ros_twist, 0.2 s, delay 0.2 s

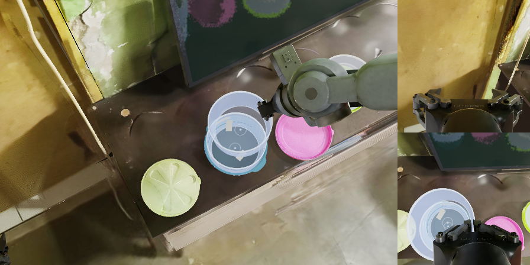R 432 -293 177, 36 -2 -93, 1 -100 2, 6. L 419 346 228, 78 -21 -58, -26 -97 0, 102. Camera 108 32 1093, 34 -17 -92, -44 -90 0

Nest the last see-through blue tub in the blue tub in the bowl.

right_twist: {linear: {x: -0.004, y: 0.007, z: -0.024}, angular: {x: 0.00, y: 0.00, z: 0.00}}
right_gripper: {position: 0.000}
left_twist: {linear: {x: 0.000, y: 0.000, z: 0.000}, angular: {x: 0.00, y: 0.00, z: 0.00}}
left_gripper: {position: 0.102}
